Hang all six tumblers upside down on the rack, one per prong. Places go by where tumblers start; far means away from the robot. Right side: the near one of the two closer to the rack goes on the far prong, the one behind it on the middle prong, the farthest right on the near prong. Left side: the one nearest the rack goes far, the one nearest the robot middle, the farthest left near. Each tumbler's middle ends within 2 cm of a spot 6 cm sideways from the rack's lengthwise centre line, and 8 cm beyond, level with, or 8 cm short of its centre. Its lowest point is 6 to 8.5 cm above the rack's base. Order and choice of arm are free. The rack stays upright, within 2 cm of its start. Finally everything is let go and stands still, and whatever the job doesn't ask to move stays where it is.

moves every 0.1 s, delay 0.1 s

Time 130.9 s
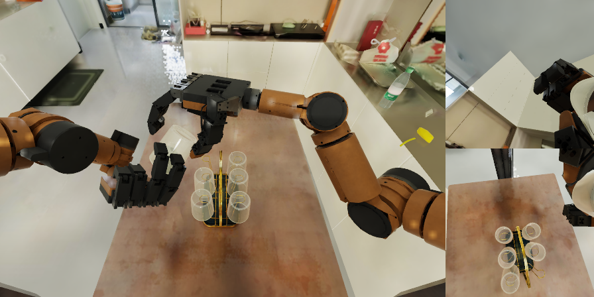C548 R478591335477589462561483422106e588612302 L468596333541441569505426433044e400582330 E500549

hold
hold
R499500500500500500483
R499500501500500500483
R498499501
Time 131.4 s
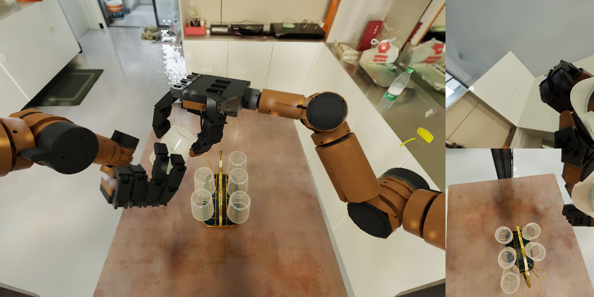C548 R478591335477590462561483422089e588612303 L468596333541441569505426433044e400582330 E500549

R498499501e505497510
R498499502e506497512
R499500503
R498500502
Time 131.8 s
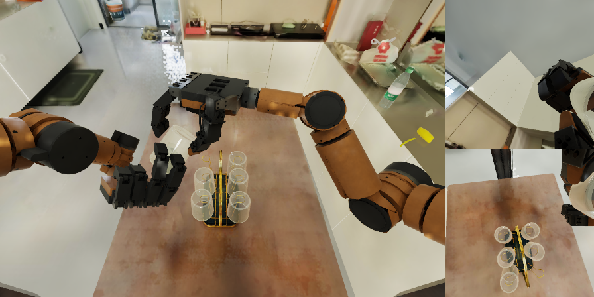C548 R477591336477589462561483422089e590611305 L468596333541441569505426433044e400582330 E500549

R499500501500500500460 Le494500501
R500500500500500500460 Le494500501
R499500500500500500484
R499500500500500500495
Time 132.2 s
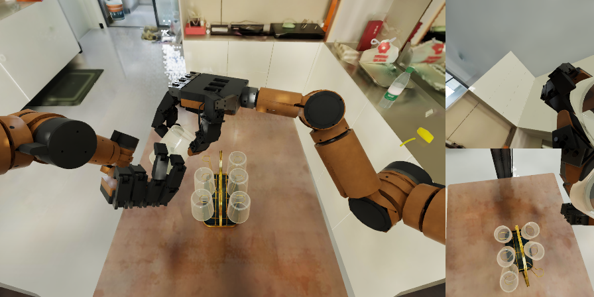C548 R477591336477590462560483422048e590611306 L468596333541441569505426433044e399582330 E500549

hold
hold
hold
hold
L500500500500500500540
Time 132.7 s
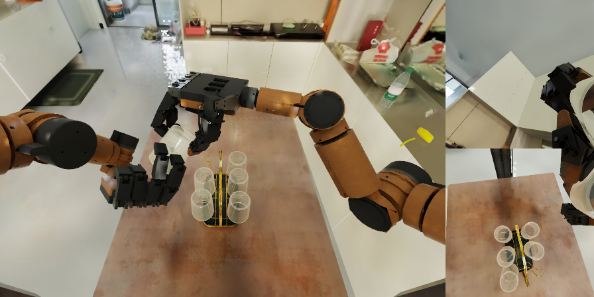C548 R477591336477590462560483422046e589611306 L468596333541441569505426433044e399582330 E500549

L500500500500500500540
L500500500500501500535
L500500500500501500524
L500500500500500500507
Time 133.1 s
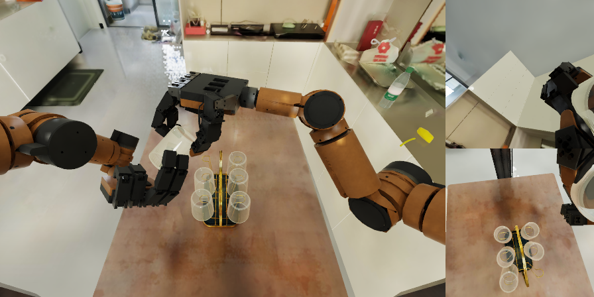C548 R477591336477590462561483422044e589611306 L468596333542441569505426433102e399582330 E500549

hold
hold
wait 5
L492514491e497510497
L474543470e490533488
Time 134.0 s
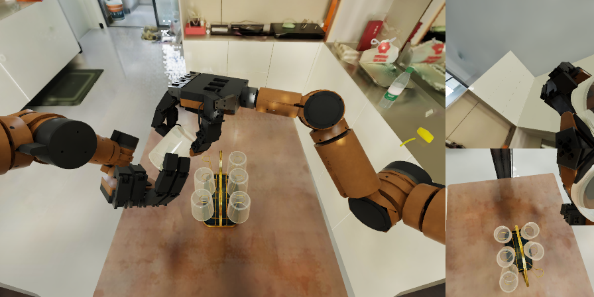C548 R477591336477590462561483422044e589611306 L467597332542441569505426433106e398584329 E500549

L461559453e485547480
L468545460e487537482
L487519483e494515492
L498504497
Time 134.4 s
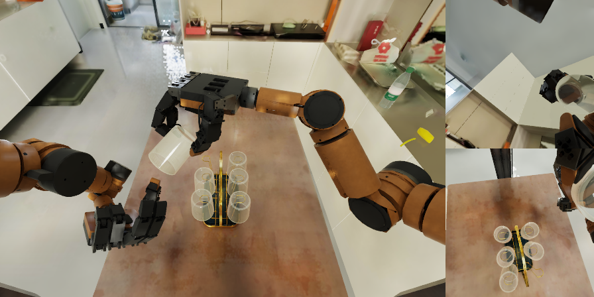C548 R477591336477590462561483422044e589611306 L455616317541441569505426433106e394598323 E500549

hold
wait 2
R500502505501500499500e499498501
R500510518504502496500e497496502
R501521534506505493500e494494503
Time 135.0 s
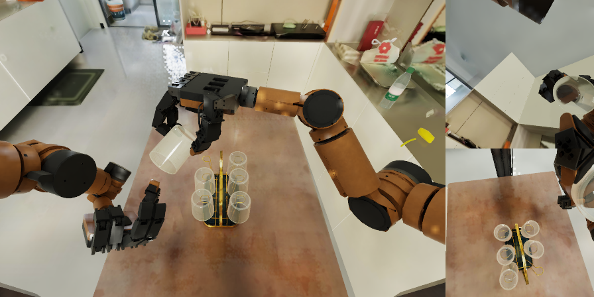C548 R477592339478591464560483421044e589610306 L455616316542441569505426433106e394598323 E500549

R502530545509506489500e492492503
R505538550511505486500e490489504
R508543550511504484500e490489503
R511546546511503482500e489488503
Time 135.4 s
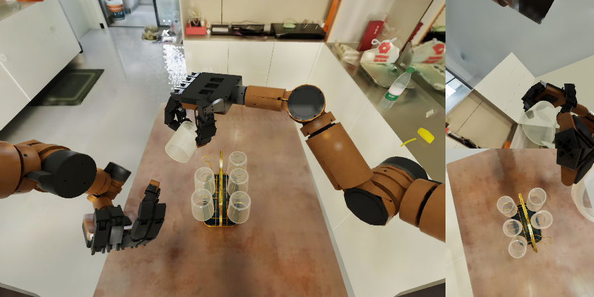C548 R479608360494598481550486415044e585606307 L455616316542441569505426433106e394598323 E500549

R512546539511501482500e489488503
R513545530510498482500e490488502
R512540522509496483500e491489502
R510533515507496485500e493490502
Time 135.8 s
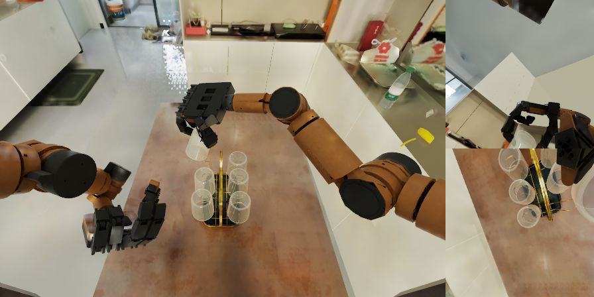C548 R485628376523597500547489413044e581601309 L455616316542441569505426433106e394598323 E500549

R507524508506496489500e494493501
R503512504503497494500e497497500
R501505501e499498501
hold
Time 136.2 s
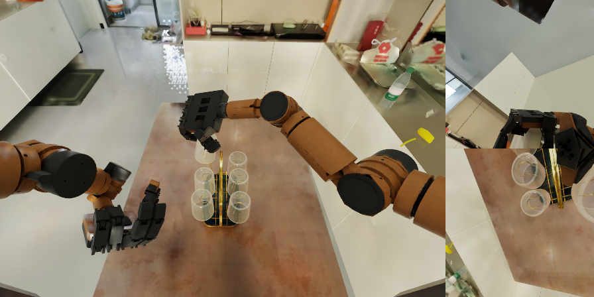C548 R487637380536593508550488414044e579598309 L455616316542441569505426433106e394598323 E500549

hold
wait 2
R500501498501499500500
R500501495502498500500
R499507496501499499500
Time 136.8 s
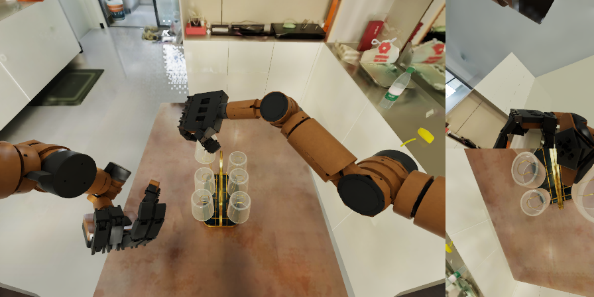C548 R487637379536593510551489414044e579599309 L455616316542441569505426433106e394598323 E500549

R498513499
R498514500500500498500
R499514499
R498512499500500498500
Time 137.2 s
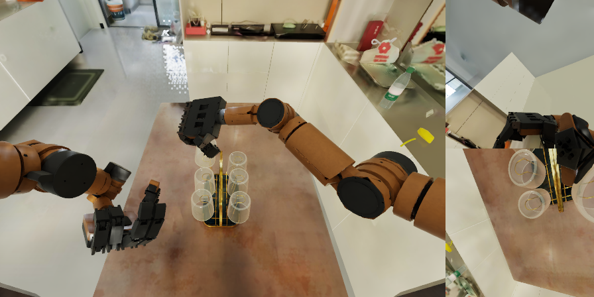C548 R487642379538592510551489415044e578599308 L455616316542441569505426433106e394598323 E500549

R498514499
R498513500500500498500
R499508499
R500507500
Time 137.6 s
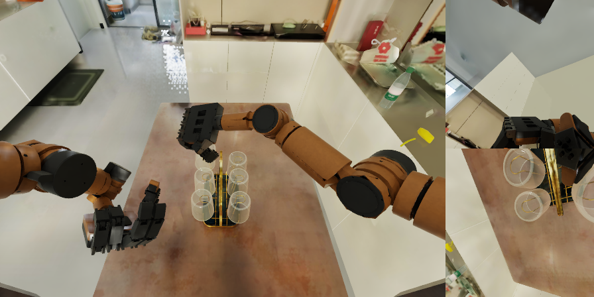C548 R486648379541591510550487415044e578598308 L455616316542441569505426433106e394598323 E500549

R500512500
R500514499499500499500
R501514499
R501513500500500499500
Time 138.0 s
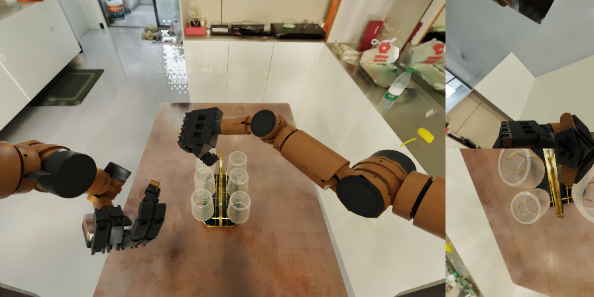C548 R486653379542590510550486415044e577598308 L455616316542441569505426433106e394598323 E500549

R501514499
R500513499
R500508499500500499500
R500506499
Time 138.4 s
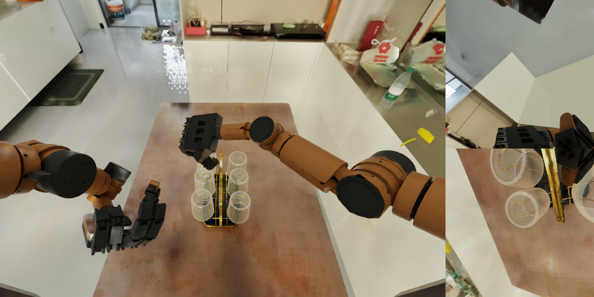C548 R486658379543590510550486415044e577598308 L455616316542441569505426433106e394598323 E500549

R500507500
R500504500499500500540
R500501500499500500540
R500500500500500500516
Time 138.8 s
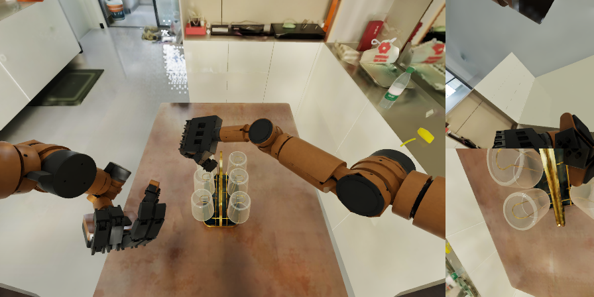C548 R486660379543590510550485415076e577598308 L455616316542441569505426433106e394598323 E500549

R500500500500500500505
hold
hold
hold
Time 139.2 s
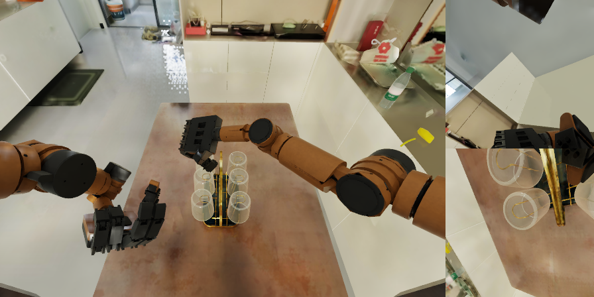C548 R486660379543590510550485415087e577598308 L455616316542441569505426433106e394598323 E500549

hold
R500494500
R500488500
R500486500
R500486500
R500492501
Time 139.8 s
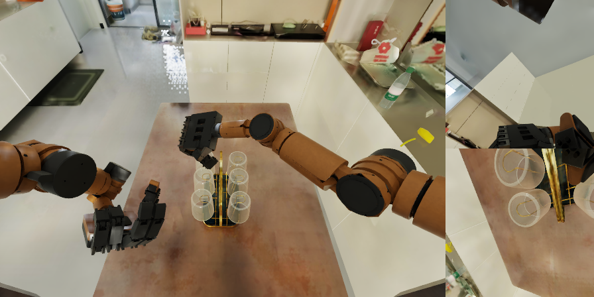C548 R486655378543590509550485415087e577598308 L455616316542441569505426433106e394598323 E500549

R500492501501500500519
R501488500500500500519
R501487500500500500505
R500486501
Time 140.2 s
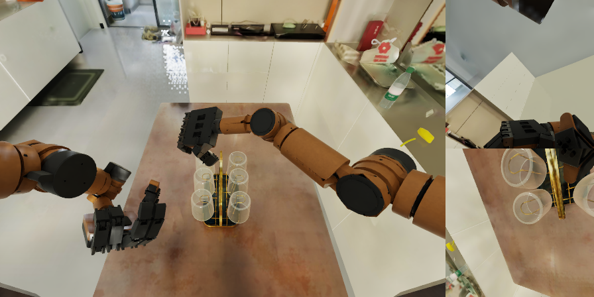C548 R487651378543590509550485415106e577598308 L455616316542441569505426433106e394598323 E500549

R500492501
R500498501
hold
hold
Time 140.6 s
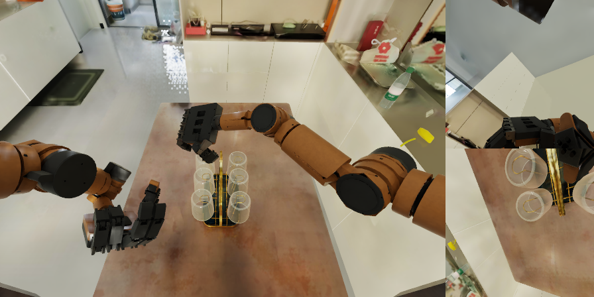C548 R486648379543590510550485415106e578597309 L455616316542441569505426433106e394598323 E500549

hold
R499486499497500505500e503501501
R501453498492499516500e510505503
R509429501490497523500e514507505
R513443503493498518500e512505504
R507476503498500508500e505503501
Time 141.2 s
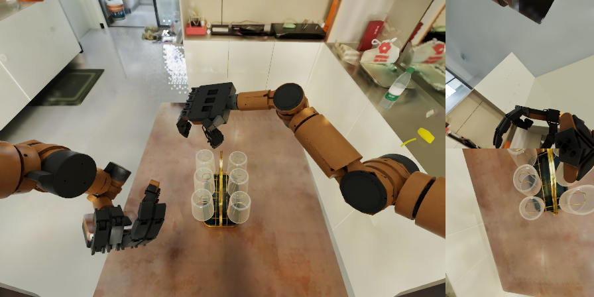C548 R488627378520598500556488418106e581599310 L455616316542441569505426433106e394598323 E500549

R502496501
hold
hold
hold
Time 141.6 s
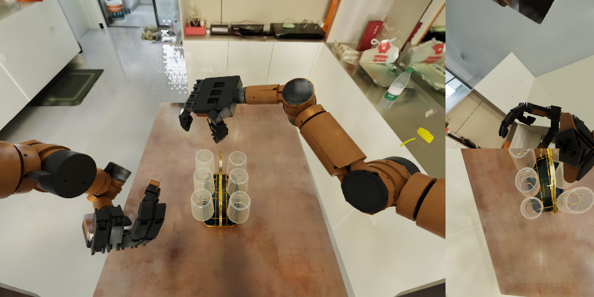C548 R490623379516599499556490418106e582600310 L455616316542441569505426433106e394598323 E500549

hold
hold
hold
hold
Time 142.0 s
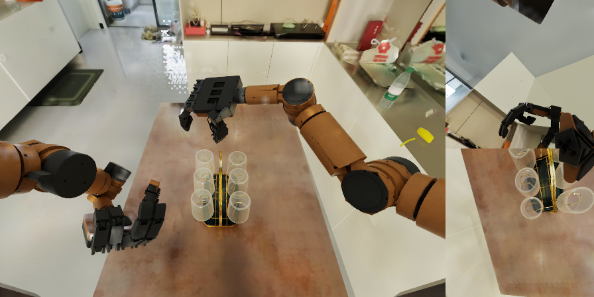C548 R490623379516599499556490418106e582600310 L455616316542441569505426433106e394598323 E500549

hold
hold
hold
hold
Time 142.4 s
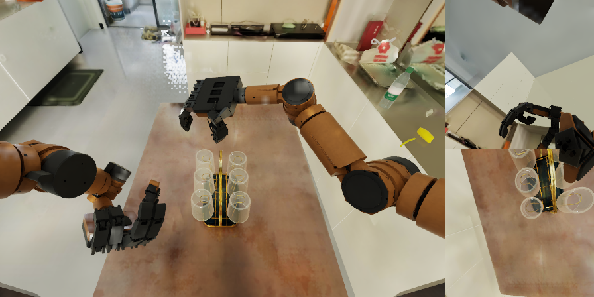C548 R490623379516599499556490418106e582600310 L455616316542441569505426433106e394598323 E500549

hold
hold
hold
hold
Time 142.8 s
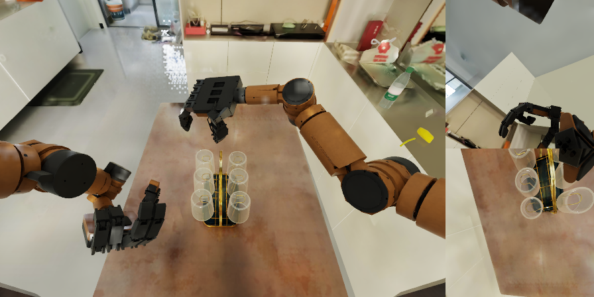C548 R490623379516599499556490418106e582600310 L455616316542441569505426433106e394598323 E500549

done
